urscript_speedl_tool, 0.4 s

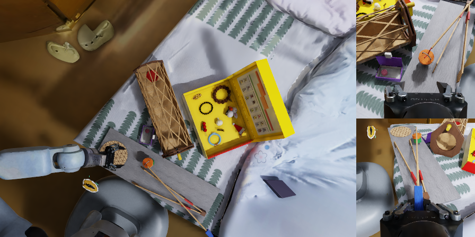R 147 1293 -455, -48 71 52, 72 -2 69, 18. L -243 1296 -107, 49 87 -6, -12 0 -99, 71. Camera 1460, 0 100 5, 100 0 0

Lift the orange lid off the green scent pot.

speedl(in_tool([0.046, 0.029, 0.044, 0.09, 0.01, -0.06]), a=5) # right
rq_move(255) # right
speedl(in_tool([0.000, 0.000, 0.000, 0.00, 0.00, 0.00]), a=5) # left
rq_move(77) # left
